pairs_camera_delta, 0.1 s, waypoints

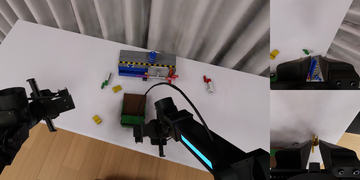R 72 180 716, -26 38 89, 1 92 -39, 14. L -265 22 602, 12 -34 93, -21 -93 -32, 15. Camera 763, 0 -39 -92

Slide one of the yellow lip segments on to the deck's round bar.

R: position x=+59 y=-18 z=-17 rotation rx=+5.7 ry=-7.0 rz=+11.5 grip=-14 | L: position x=+85 y=-4 z=+18 rotation rx=-8.9 ry=+16.7 rz=+17.9 grip=+1
